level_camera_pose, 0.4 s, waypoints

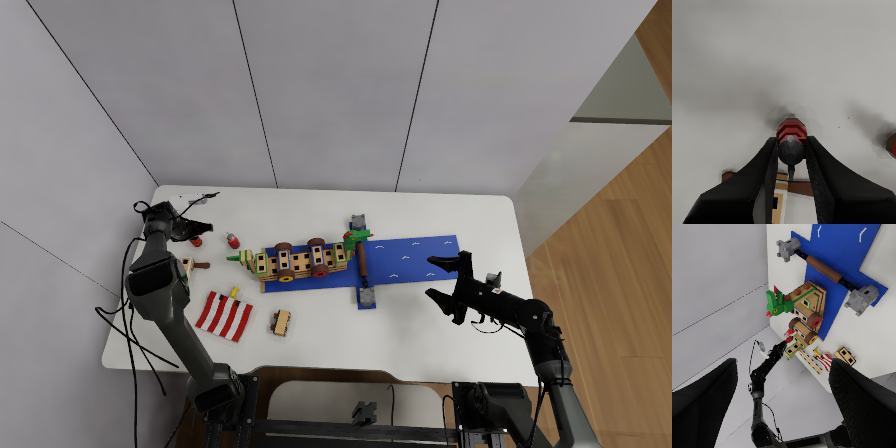R 212 804 312, -65 50 57, 2 76 -64, 74. L -434 1022 527, -3 97 25, 99 1 11, 22. Camera 1089, 0 88 48, 100 0 0
R553701328435550557502576436074 L392755382497597525599501511022

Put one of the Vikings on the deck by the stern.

R553701328435550557502577436074 L392752382496597525599501513008
